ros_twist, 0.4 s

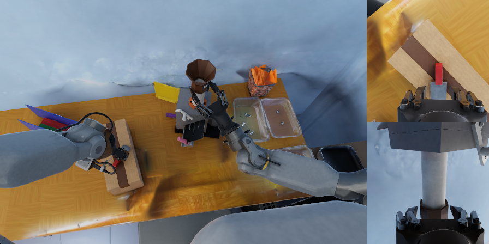R 579 -83 289, 85 44 30, -46 89 1, 70. L 425 223 124, 17 -10 -98, 54 84 0, 49. Camera 103 34 990, 44 -6 -90, -13 -99 0

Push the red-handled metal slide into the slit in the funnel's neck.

right_twist: {linear: {x: 0.000, y: 0.000, z: 0.000}, angular: {x: 0.00, y: 0.00, z: 0.00}}
right_gripper: {position: 0.072}
left_twist: {linear: {x: -0.001, y: 0.001, z: -0.017}, angular: {x: 0.00, y: 0.00, z: 0.00}}
left_gripper: {position: 0.048}
